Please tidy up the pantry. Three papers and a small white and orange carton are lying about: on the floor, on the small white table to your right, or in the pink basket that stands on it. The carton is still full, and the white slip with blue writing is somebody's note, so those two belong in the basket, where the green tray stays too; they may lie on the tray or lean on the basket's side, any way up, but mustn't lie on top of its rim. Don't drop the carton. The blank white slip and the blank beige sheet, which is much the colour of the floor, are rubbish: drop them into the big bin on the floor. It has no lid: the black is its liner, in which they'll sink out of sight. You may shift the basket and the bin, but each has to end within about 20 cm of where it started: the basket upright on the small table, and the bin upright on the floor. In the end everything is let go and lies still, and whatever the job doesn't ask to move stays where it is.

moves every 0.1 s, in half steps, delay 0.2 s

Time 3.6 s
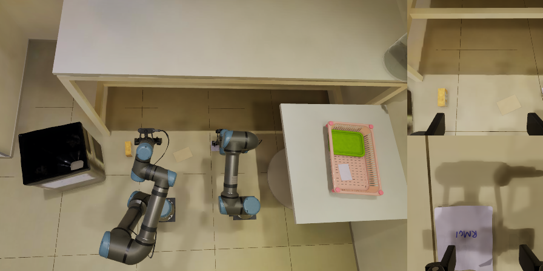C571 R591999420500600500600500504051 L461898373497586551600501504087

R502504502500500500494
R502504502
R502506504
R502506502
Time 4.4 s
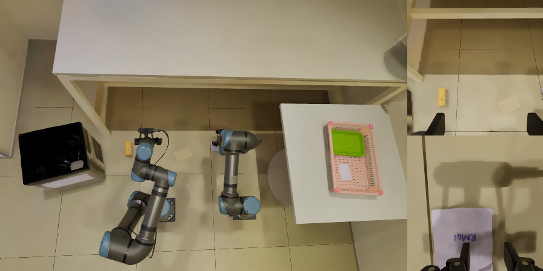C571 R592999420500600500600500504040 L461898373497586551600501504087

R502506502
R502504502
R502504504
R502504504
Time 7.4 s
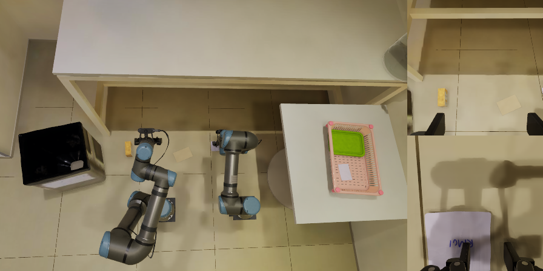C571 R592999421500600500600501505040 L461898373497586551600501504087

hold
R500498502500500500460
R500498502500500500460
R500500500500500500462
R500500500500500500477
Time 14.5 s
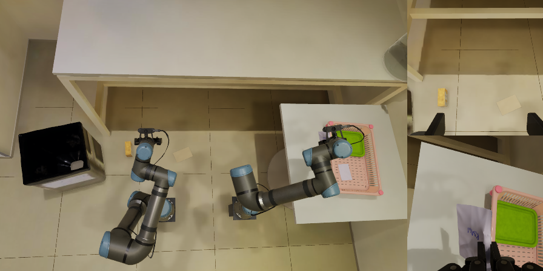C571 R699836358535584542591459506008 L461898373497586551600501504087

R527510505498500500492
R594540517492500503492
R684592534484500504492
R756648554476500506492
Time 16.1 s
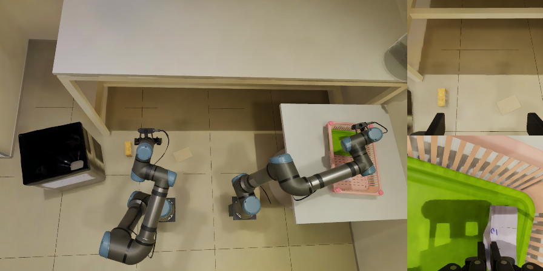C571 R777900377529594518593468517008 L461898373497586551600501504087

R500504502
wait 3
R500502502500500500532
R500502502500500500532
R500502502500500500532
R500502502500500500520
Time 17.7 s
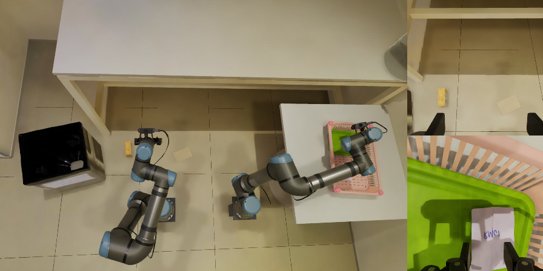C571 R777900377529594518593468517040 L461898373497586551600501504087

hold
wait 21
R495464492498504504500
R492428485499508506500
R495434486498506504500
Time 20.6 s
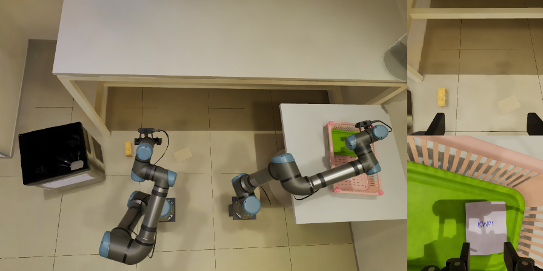C571 R776891375527595516594471515040 L461898373497586551600501504087

R498524440493504509500
R478576317479510530500
R444616214471514551500
R449582288480508540500
R450550360489506529500
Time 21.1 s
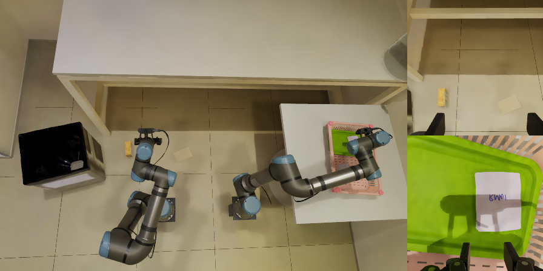C571 R773903349512599505598487512040 L461898373497586551600501504087

R479516450495502511500
R482514460497502508500
hold
hold
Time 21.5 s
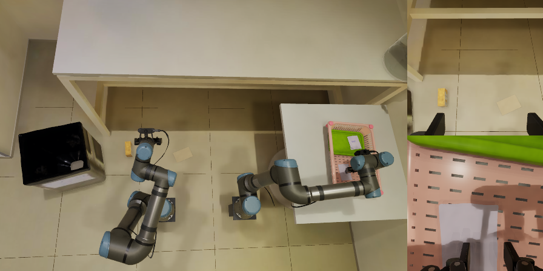C571 R767909331500600499599500510040 L461898373497586551600501504087

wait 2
R500500500
R502502502
R504504502
R504506502
R504506502
R504508502
R504508502
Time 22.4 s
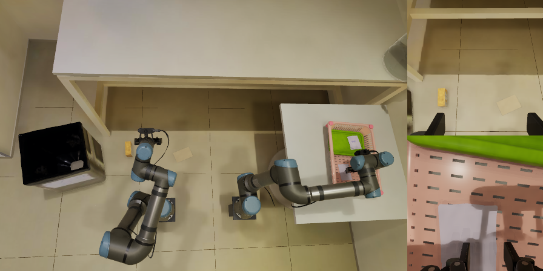C571 R767909332500600500599500511040 L461898373497586551600501504087

R506508499
R504508500
R506508501
R506508501
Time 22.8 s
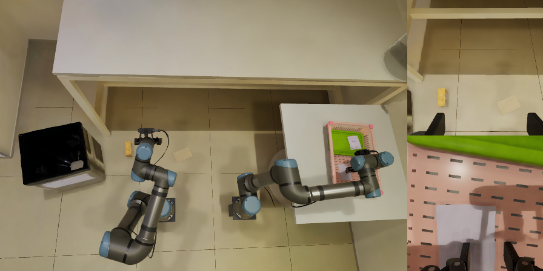C571 R768910332500600500599500511040 L461898373497586551600501504087

R506510501
R504506500
R504508500
R504510502
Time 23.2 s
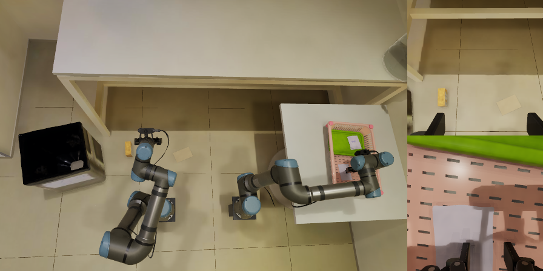C571 R768911332500600500599500511040 L461898373497586551600501504087

R504510502
R504508502
R502508500
R502508500
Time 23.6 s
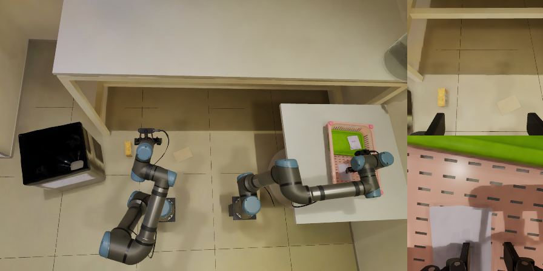C571 R769912332500600500599500511040 L461898373497586551600501504087

R502508500
R502506500
R502508500
R502508500
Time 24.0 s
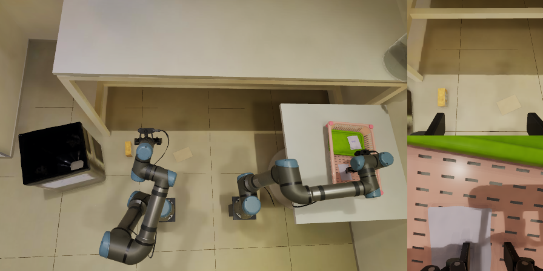C571 R769912332500600500599500511040 L461898373497586551600501504087

R500508500
R500506500
R500500500
hold
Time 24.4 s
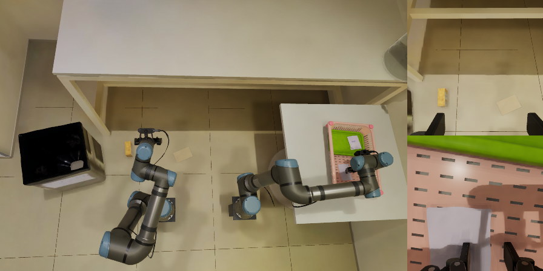C571 R769913332500600500599500511040 L461898373497586551600501504087

hold
R502504500
R502502500
hold
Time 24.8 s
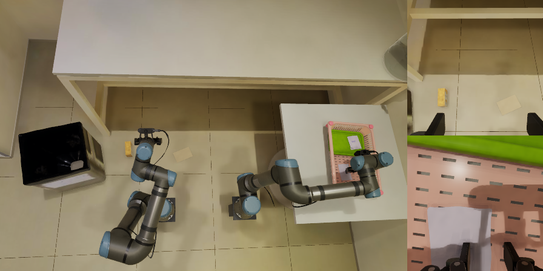C571 R769913332500600500599500511040 L461898373497586551600501504087

hold
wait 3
R500498500500500498460
R500498500500502498460
R500498500500502498461
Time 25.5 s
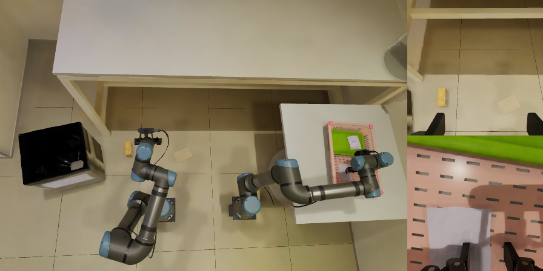C571 R769913332500600500599500511039 L461898373497586551600501504087

R498502500500500500477
R496502500500500502492
R498502500500500502492
R498500500500500502492
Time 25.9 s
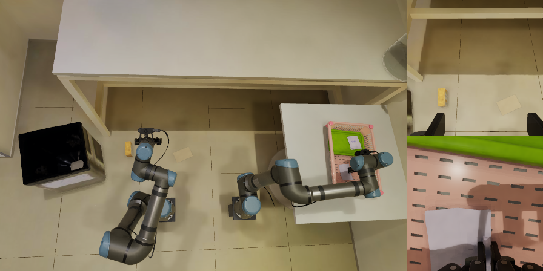C571 R769913332501600500599499510009 L461898373497586551600501504087

hold
hold
hold
R492458505502500496492
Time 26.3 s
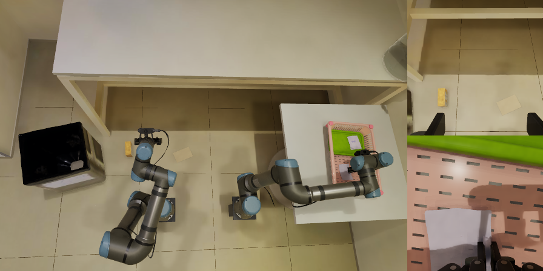C571 R769913332500600500599500510009 L461898373497586551600501504087

R487416511503500494492
R468386523507500487492
R457388534511500485492
R446394539514500481492
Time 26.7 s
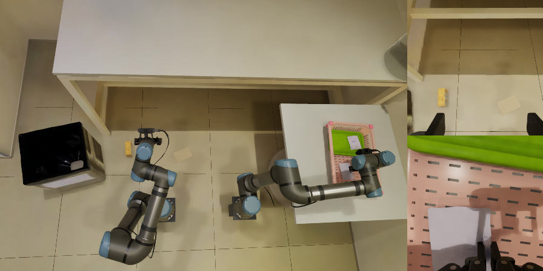C571 R767901334503600502599497510009 L461898373497586551600501504087

R446392541514500481492
R444392542514500479492
R446394541512500479492
R446394541514500479492
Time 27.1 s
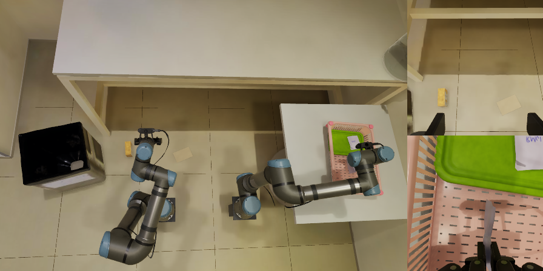C571 R758883341515598510598485509009 L461898373497586551600501504087

R446394541512500479492
R444394542514500481492
R442394544512498481492
R440396544514498481492
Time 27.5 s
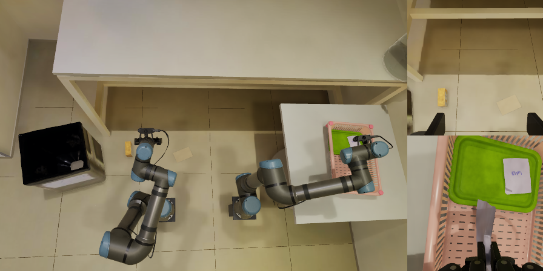C571 R748865348527595518596472507009 L461898373497586551600501504087

R438398546512500481492
R438400544512500481492
R436400546512500481492
R457436530509500487492
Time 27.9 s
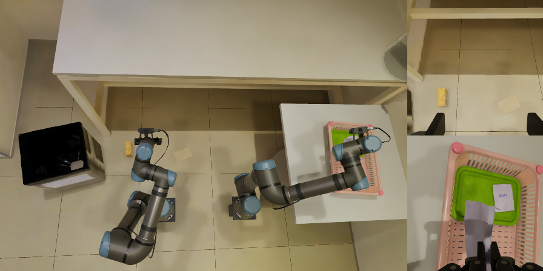C571 R738847356537589525592460504009 L461898373497586551600501504087

R479470514503500494492
hold
hold
hold
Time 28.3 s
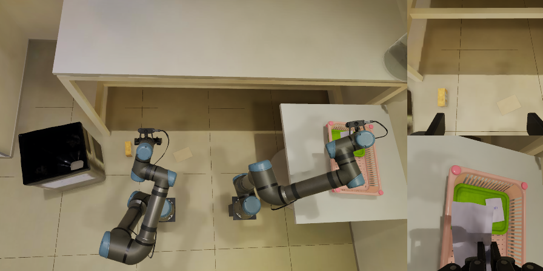C571 R733839360542586528589455503009 L461898373497586551600501504087

hold
R493500509500498500492
R473506537502490502492
R445516576503478506492
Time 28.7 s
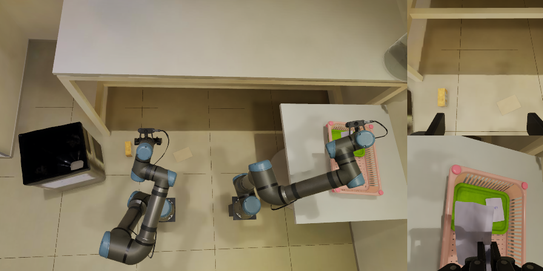C571 R733839360542586528589455503009 L461898373497586551600501504087

R409526615503466510492
R373532643501458514492
R335540663502448518492
R297546670500442520492
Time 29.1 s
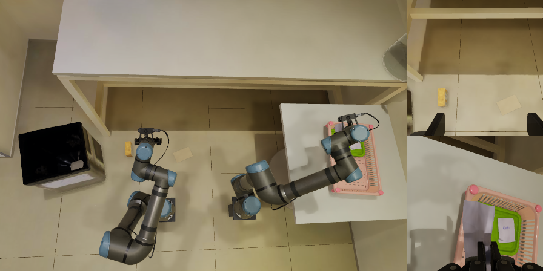C571 R718842378532587536589459519009 L461898373497586551600501504087

R259548666500434520492
R225550651496432522492
R316532590497454514492
R298532572495454515492
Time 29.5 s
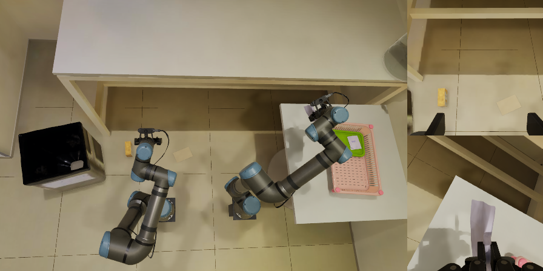C571 R678850408505590544580470552009 L461898373497586551600501504087

R263534559496448517492
R284530549496452517492
R283530525496454517492
R259530503494448517492
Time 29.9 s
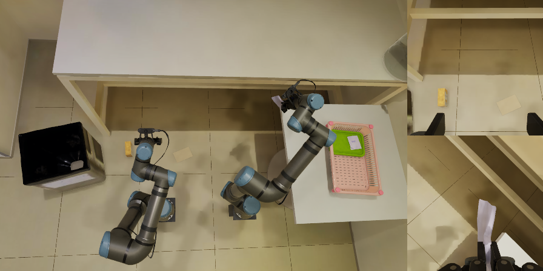C571 R637856420482590539562480576009 L461898373497586551600501504087

R281528503493454513492
R293524480491456513492
R287526458489456513492
R216532429488440517492
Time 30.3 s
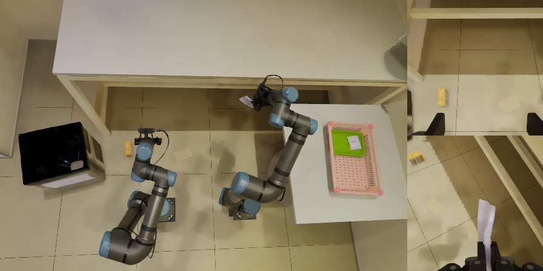C571 R604861420467590529543487589009 L461898373497586551600501504087

R253528413487446513492
R292524410489454511492
R335518415489462509492
R381514431493472507492
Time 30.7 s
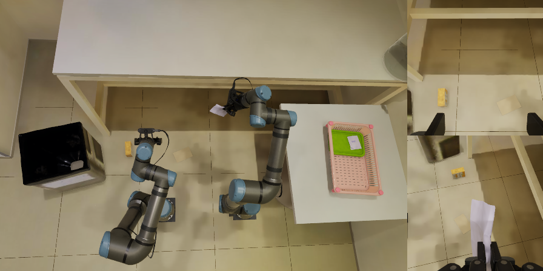C571 R557865406452587508510497599008 L461898373497586551600501504087

R427510455494482505492
R470504479498492502492
R493500495
hold
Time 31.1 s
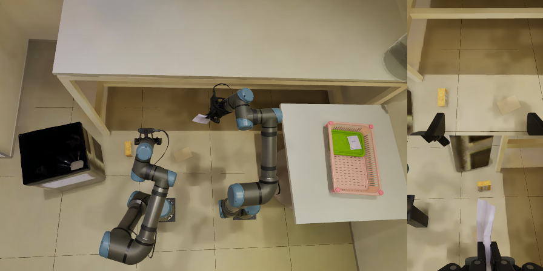C571 R541867396449586498497500600008 L461898373497586551600501504087

hold
hold
hold
hold
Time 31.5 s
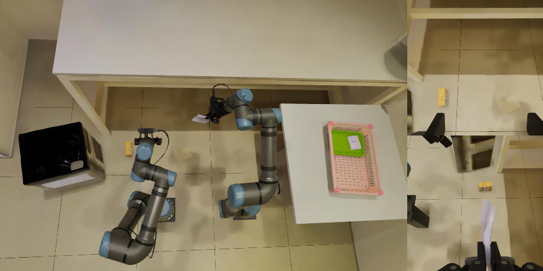C571 R541867396449586498497500600008 L461898373497586551600501504087

hold
hold
hold
hold
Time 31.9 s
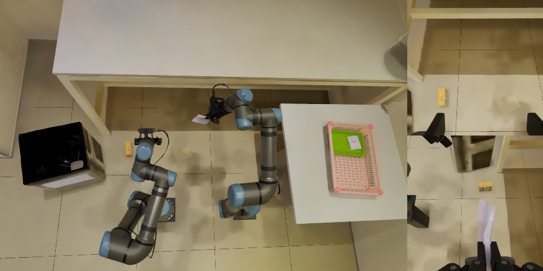C571 R541867396449586498497500600008 L461898373497586551600501504087

hold
hold
hold
hold
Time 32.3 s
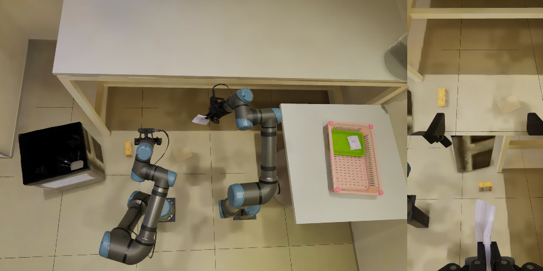C571 R541867396449586498497500600008 L461898373497586551600501504087

hold
hold
hold
hold
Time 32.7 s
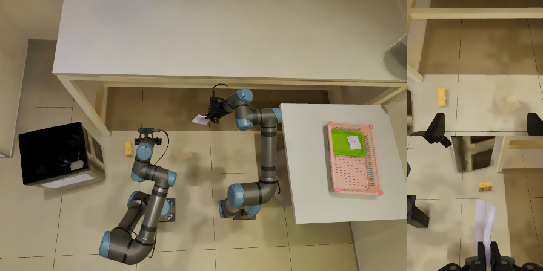C571 R541867396449586498497500600008 L461898373497586551600501504087

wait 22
L504500502500502500500
L517500504498510498500
L537498512496522496500
L558496519493534495500
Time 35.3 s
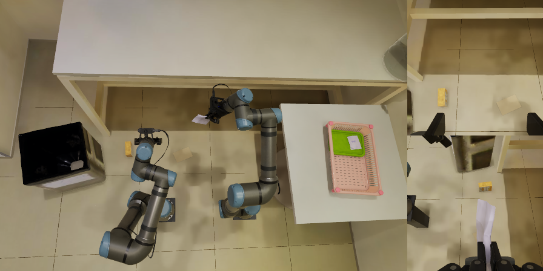C571 R541867396449586498497500600008 L462898373498586551600501502087

L575494523493542493500
L589492526493550491500
L601486530495558488500
L610480532496566484500
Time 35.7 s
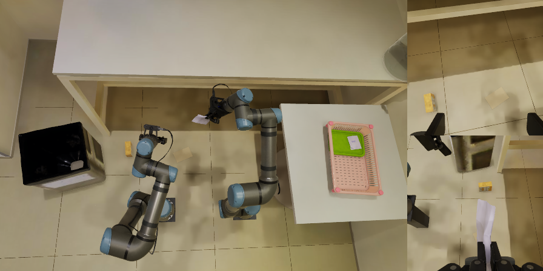C571 R541867396449586498497500600008 L477897377517588545596495473087

L616474533500570482500
L618466533504572480500
L618460533510572477500
L614454533514570475500
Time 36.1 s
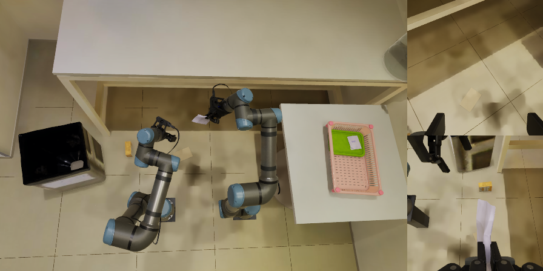C571 R541867396449586498497500600008 L495894382540585534579487440087

L608452534519568472500
L600448533521564472500
L587446532523558470500
L577446529523552470500
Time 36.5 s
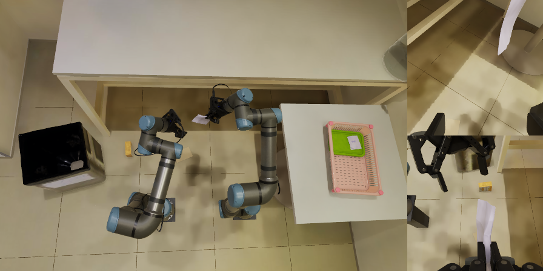C571 R541867396449586498497500600008 L517884388568572517539485409087

L565450528523544472500
L554456523524536476500
L542462520520528478500
L530472515514522483500
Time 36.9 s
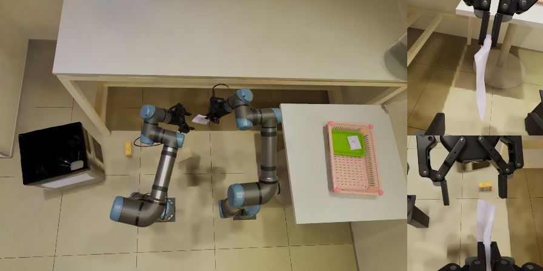C571 R541867396449586498497500600008 L528875393582557506511495401087

L517482510509514489500
L507492505504506496500
hold
hold
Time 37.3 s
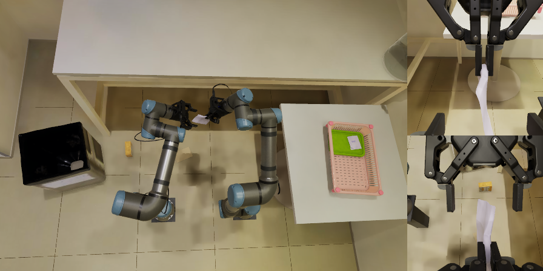C571 R541867396449586498497500600008 L531872395586552502503500400087

hold
hold
L500498500500500500460
L500500500500500500460
L500500500500500500460
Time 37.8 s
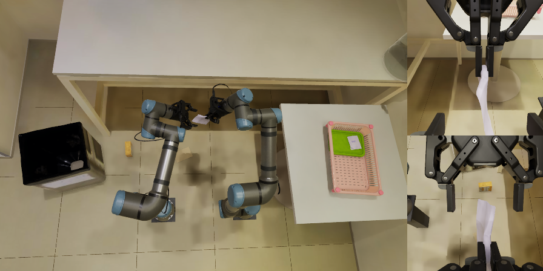C571 R541867396449586498497500600008 L531872395586551502503500400080

L500500500500500500460
L500500500500500500460
L500500500500500500460
L500500500500500500461
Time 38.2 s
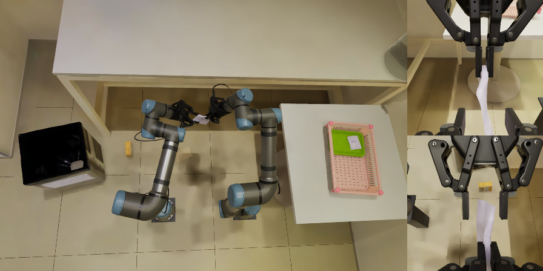C571 R541867396449586498497500600008 L531872395586551502503500400038

L500500500500500500476
L500500500500500500490
L500500500500500500490
L500500500500500500490
